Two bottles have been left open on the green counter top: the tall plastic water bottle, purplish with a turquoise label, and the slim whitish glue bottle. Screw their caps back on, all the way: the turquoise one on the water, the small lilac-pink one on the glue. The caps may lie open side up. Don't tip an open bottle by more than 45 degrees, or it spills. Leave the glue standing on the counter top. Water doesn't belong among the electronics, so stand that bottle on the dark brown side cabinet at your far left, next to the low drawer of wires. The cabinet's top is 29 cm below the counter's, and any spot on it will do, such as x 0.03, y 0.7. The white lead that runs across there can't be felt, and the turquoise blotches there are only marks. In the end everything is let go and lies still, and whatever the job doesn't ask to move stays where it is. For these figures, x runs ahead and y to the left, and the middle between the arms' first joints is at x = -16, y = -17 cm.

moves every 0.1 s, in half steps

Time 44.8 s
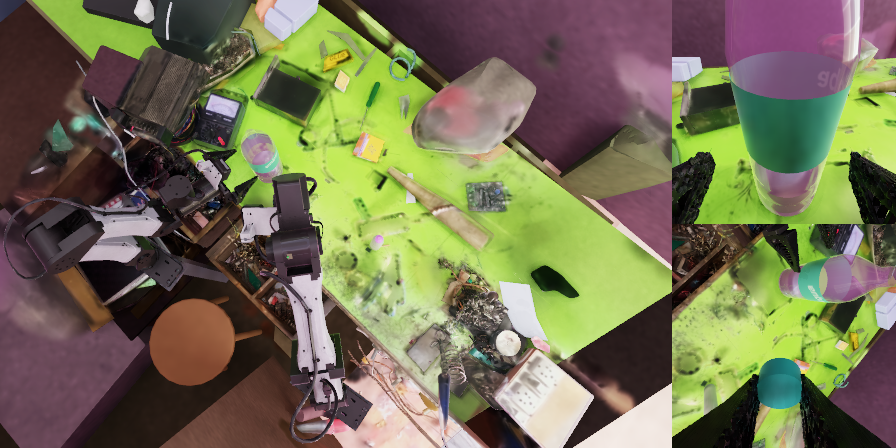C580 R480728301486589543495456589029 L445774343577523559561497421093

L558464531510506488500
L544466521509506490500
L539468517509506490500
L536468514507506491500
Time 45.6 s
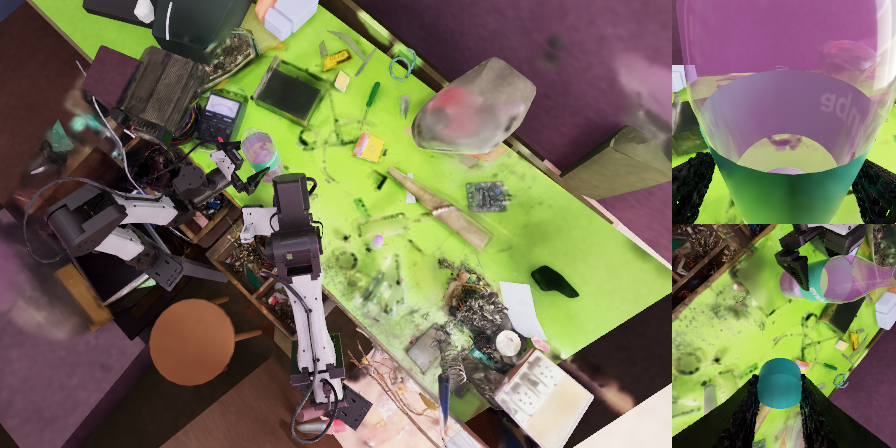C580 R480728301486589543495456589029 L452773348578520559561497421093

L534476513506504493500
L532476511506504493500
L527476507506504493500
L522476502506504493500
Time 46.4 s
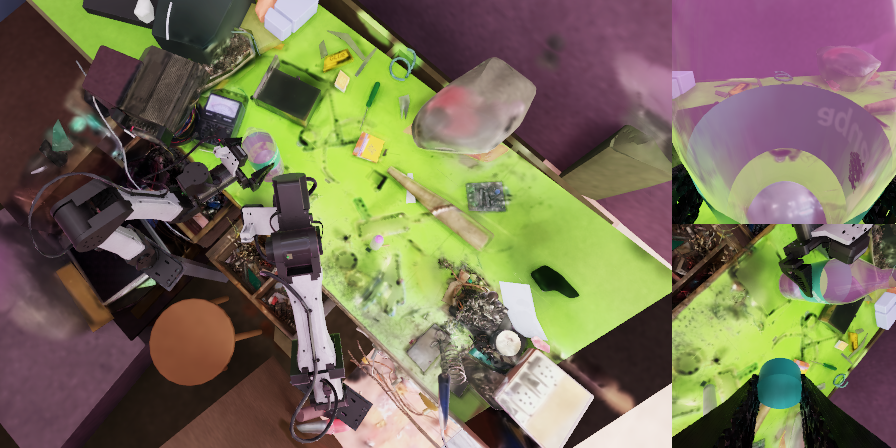C580 R480728302486589544495455589029 L455772351579518559560497420093

L511488499
L505498497
L503500497
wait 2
L509500498
L514500496
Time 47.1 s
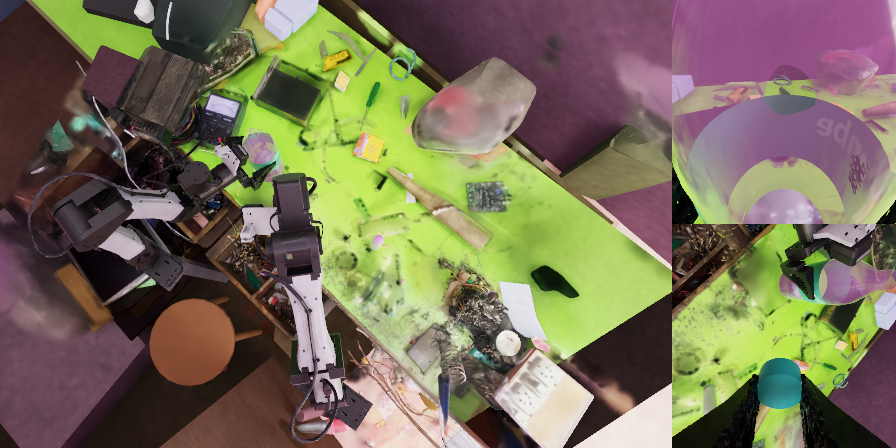C580 R480728302486589544495455589029 L457771351579517558560497420093

L511502497
L504502499
L498504501
L497502503
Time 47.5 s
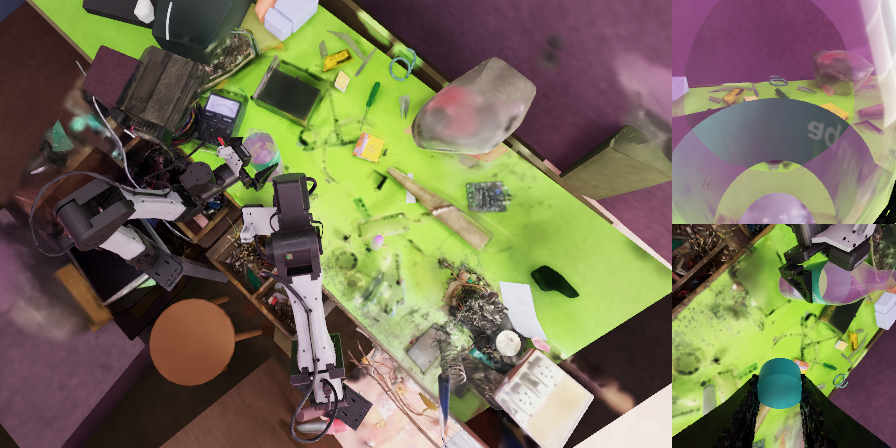C580 R480728302486589544495455589029 L458770350580516557559497419093

L497502503500496500460
L497504503499496502460
L498504501499498502460
L498504499499498502460
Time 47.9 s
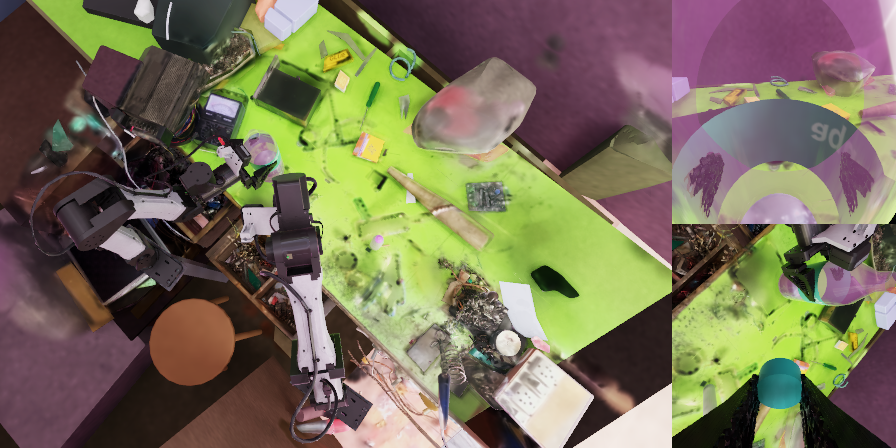C580 R480728302486589544495455589029 L458770350580516558559497419081

L498504499499498502460
L498504499
L498504501
R505502504501500498490 L501488498
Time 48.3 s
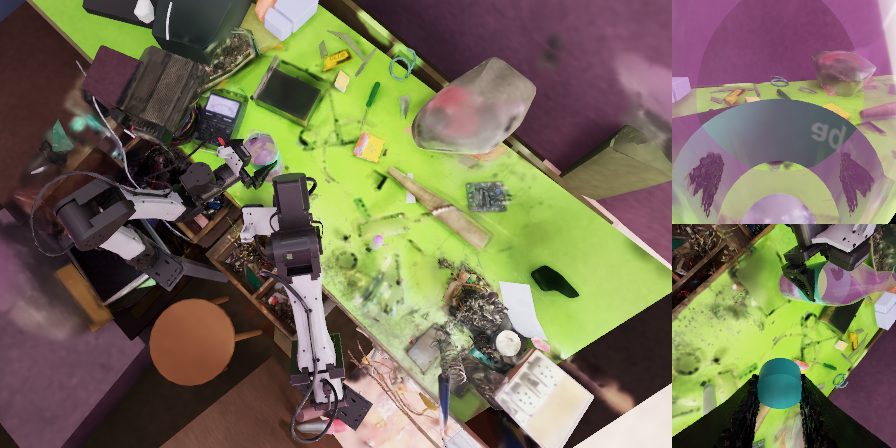C580 R480728302486589544495455589029 L458770350580516558560497420081

R511504505501498496490 L501474496
R510510509 L517470476514500508490
R509514511 L533468455528502512490
R506516510 L543470435540502513490
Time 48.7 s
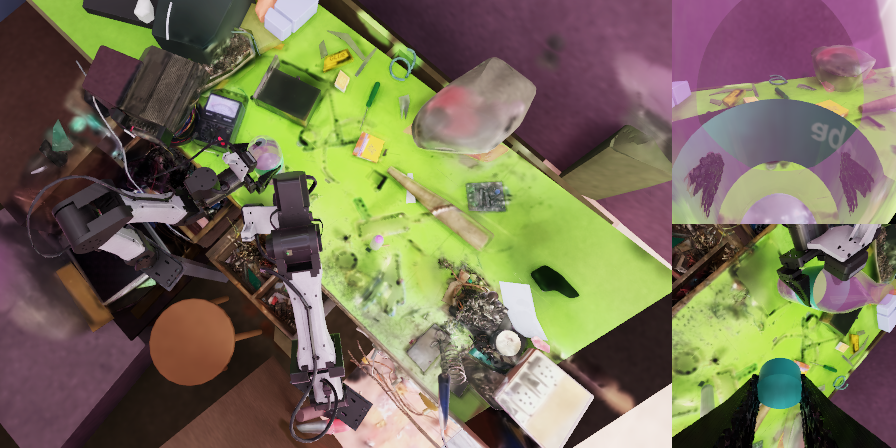C580 R480730303486589542493456590029 L462770345579518559559506419081

R506510510 L543472429544500512490
R505500505 L524474459536496506490
R507492504 L518476472534492503490
R506490502 L515478477533490501490
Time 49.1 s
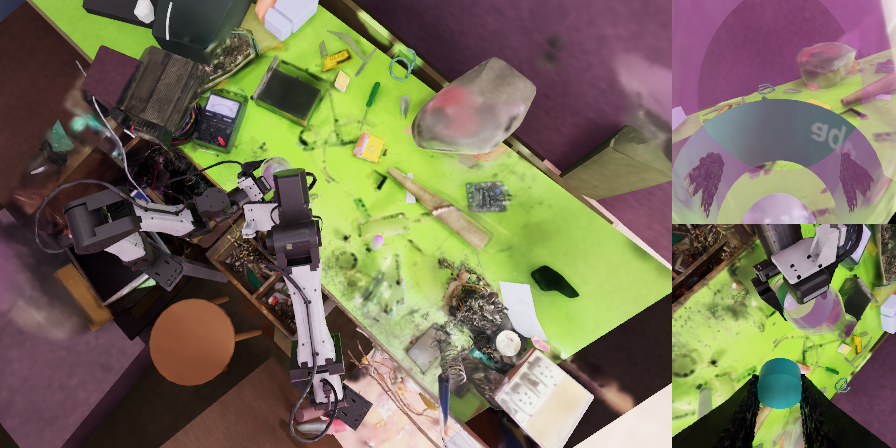C580 R480733304486590542493457590029 L468769335580514558554524419081

R508494500 L517478476533490501490
R507492496 L513478483525494499490
R510486494 L511476489521494498490
R508480494505502497490 L511476489518496497490
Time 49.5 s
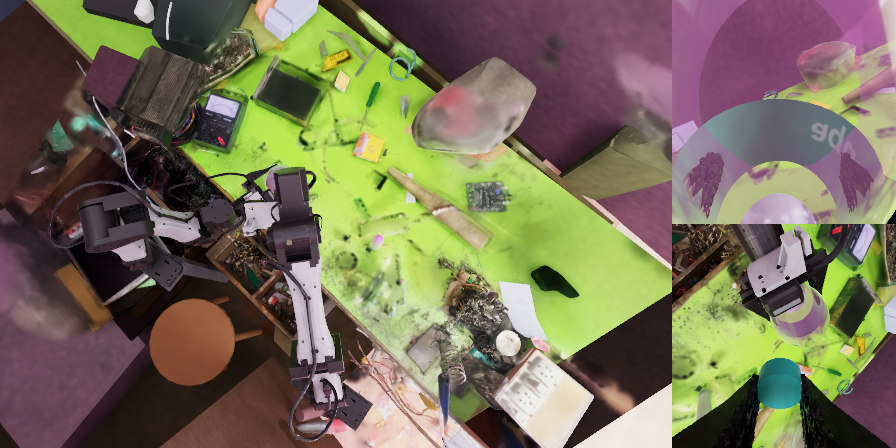C580 R480735305486590541493458590029 L470769331579511561554536424081

R508476492507502498490 L512476487518496497490
R508476492507502498490 L511474489516496496490
R508476492507502498490 L511474491514498494490
R508476492507502498490 L511472491512498493490
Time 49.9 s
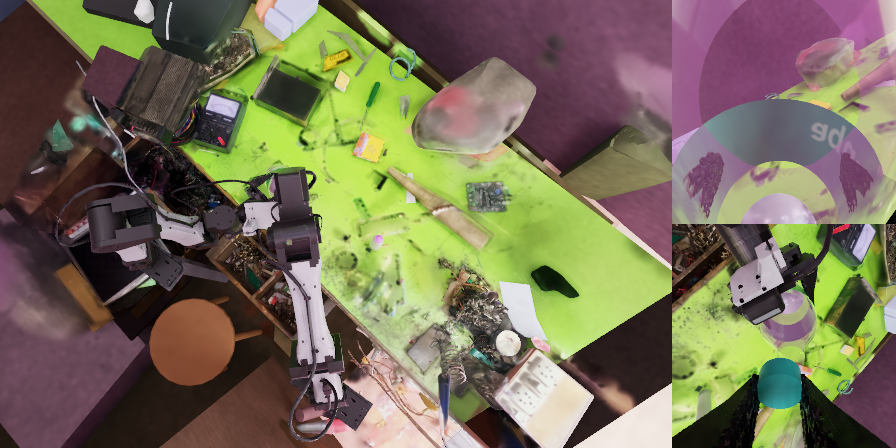C580 R480735305486590541493458590029 L472770329578510562552543427081

R508476492507502498490 L511472491513498491490
R508478492505502497490 L511472489511498491490
R508484494 L510470493510498488490
R505492497 L507468498506500487490
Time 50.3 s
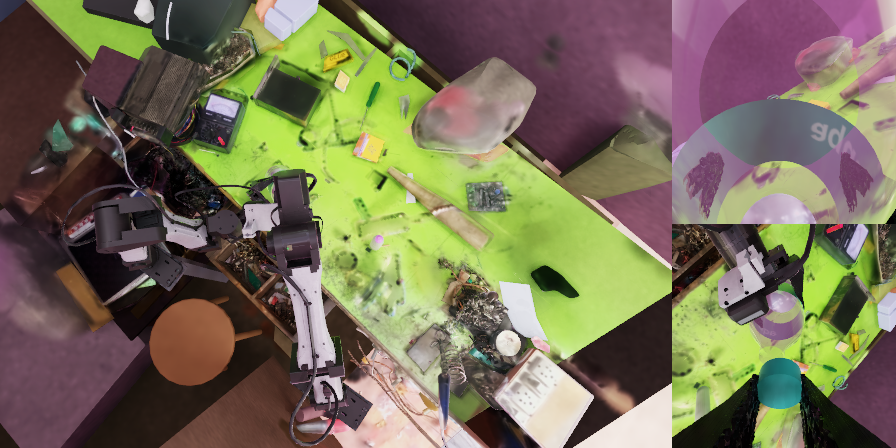C580 R480732305487589543493455589029 L473770327578508562552548429081

R503498497 L504468501504500487490
L503468503502500486490
L503468503502500486490
R501502496 L503468503502500486490
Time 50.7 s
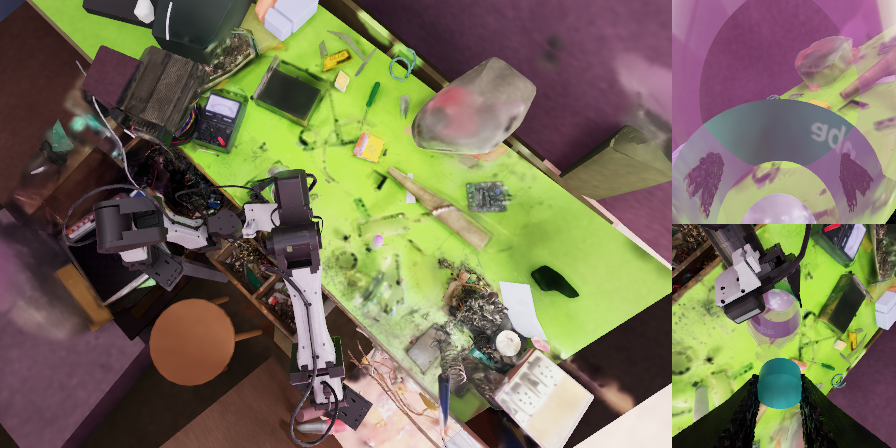C580 R481732305487589544493455589029 L473770327578508562552548429081

R499504496 L503468503502500486490
R499506498 L503468503502500486490
R499506498 L504472501501500488490
R500506500 L502480501500500492490
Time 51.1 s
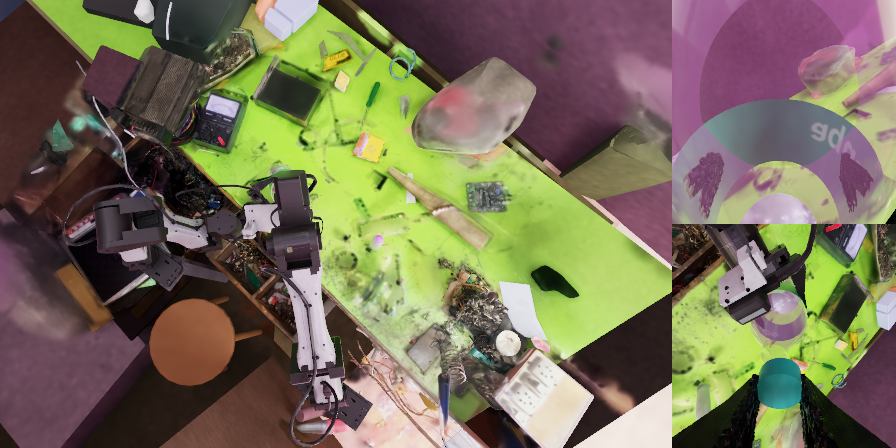C580 R481731304488589544493455589029 L474767327578504562554546430081

R499504502 L500490500
R499506502 L500496500
R499506502
R499508504
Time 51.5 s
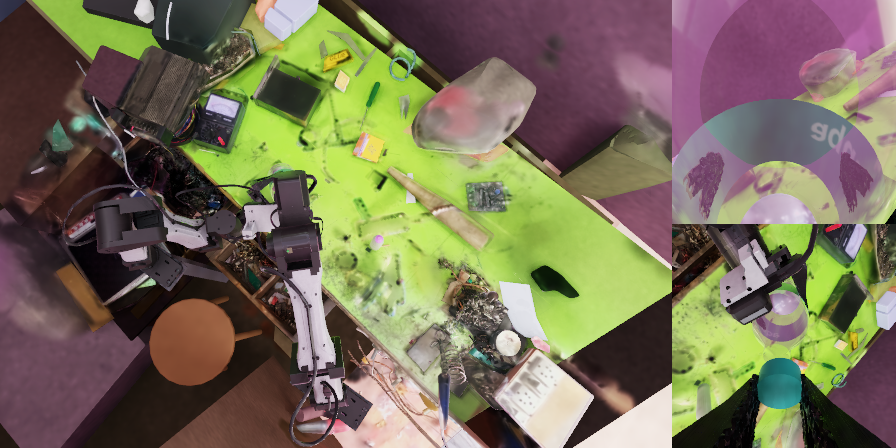C580 R481731304488589544493455589029 L474767327578503562554546430081

R501508504
R499506502
R499506502
R499506502
R499506502
R499506502
R499506502
R501506502
R499506502
R499506502
R499506502
R505518505501498504490
R512530510502496507490
R506528514506496508490
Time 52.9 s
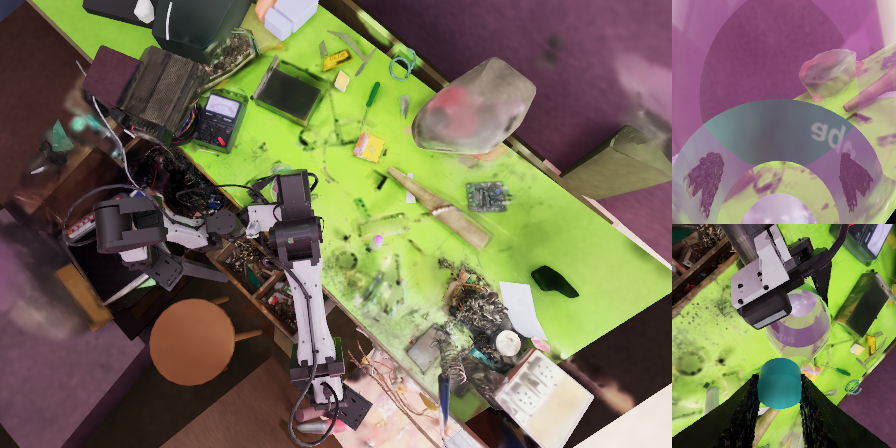C580 R482740304488592537493462592029 L473767327578505563554546430081

R500494521518496509490
R488476522520496510490 L501486498502502494490
R484478519516496509490 L501484498502502494490
R484482514512496508490 L501484496502502494490
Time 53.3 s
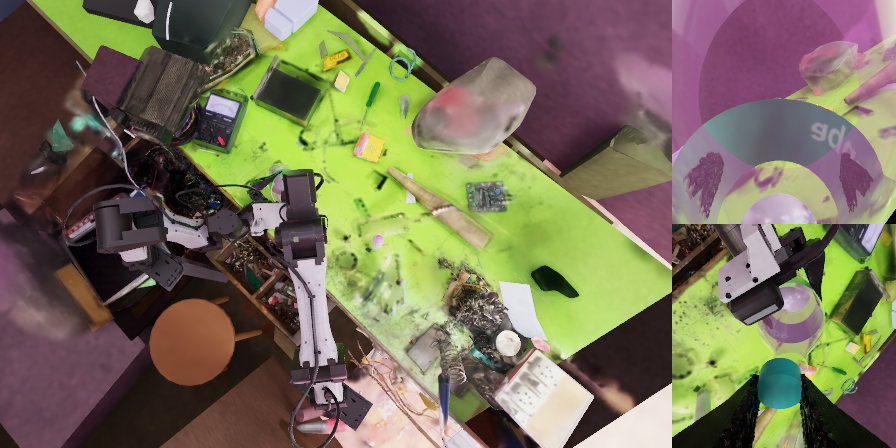C580 R483741306487590541493458590029 L473768328577506564554547430081

R487486509510496507490 L501484496502502494490
R488490505507496506490 L501486496502502494490
R491494502505498504490 L501486498502502494490
R496494501505498504490 L500486500502502494490
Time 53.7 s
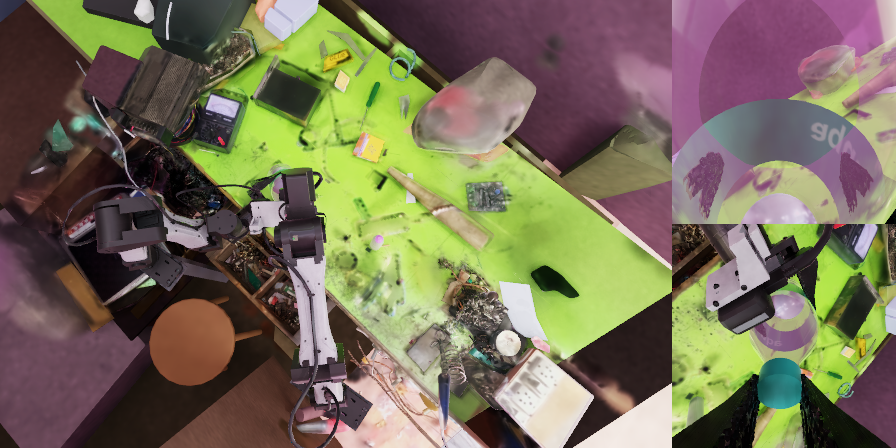C580 R481741308485589543493456589029 L474767327578505562554546429081

R497498503 L498492501
R495500503 L498494501
R495504505 L498494499
R494508507 L498494499
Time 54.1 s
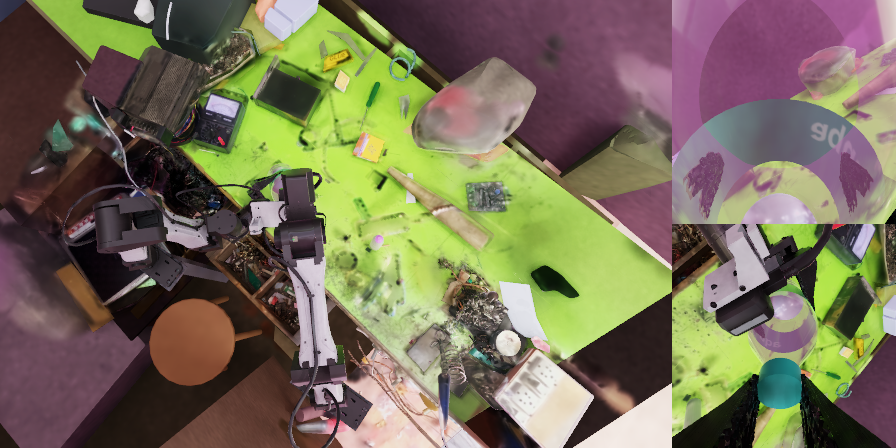C580 R481741308485589544493455589029 L474767327578505562554546429081

R494506507 L498494499
R495506505 L498494499
R496506501 L499494498
R496506501 L499494498
R496506501 L499494498
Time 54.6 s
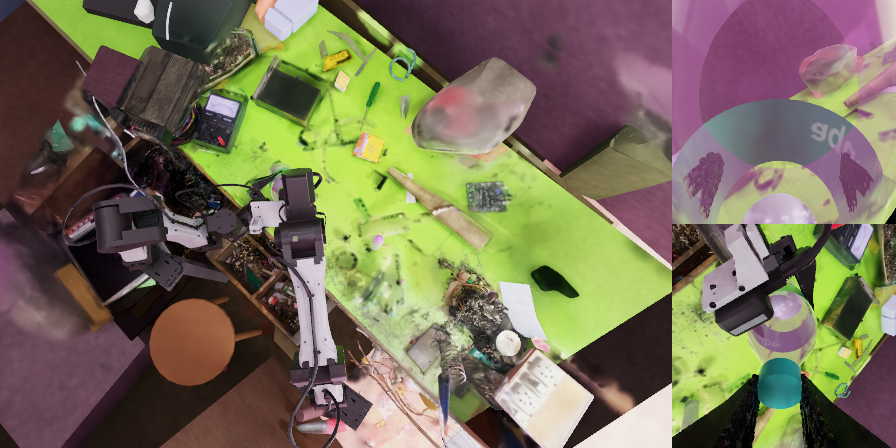C580 R481742309484588544493454589029 L473768328578505563554546430081

R498504501 L501494498
R498504501 L501492498
R498504501 L501492498
R496504501496520513490 L501492498
R497504503491542525490 L501492498
R497506503487560534490 L501494498
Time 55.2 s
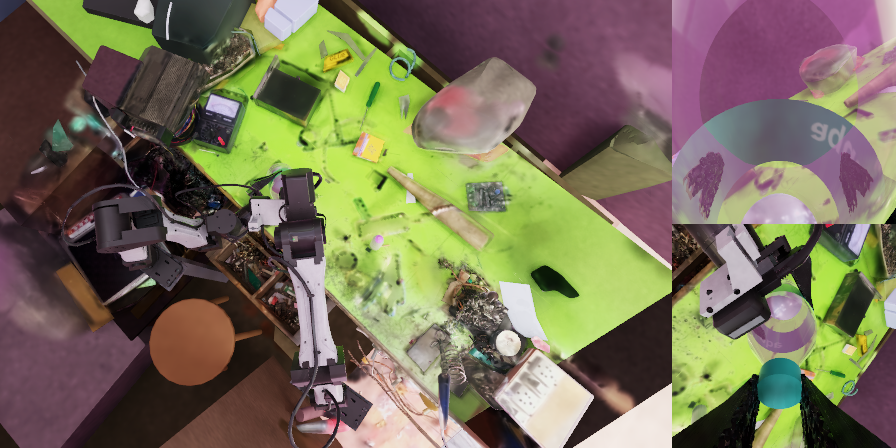C580 R480742308484588544503456590029 L473768328578505563554546430081

R497508503485570539490 L502494499
R496510505482576541490 L502494499
R498510506482580543490 L502494499
R498512506482580543490 L502494499
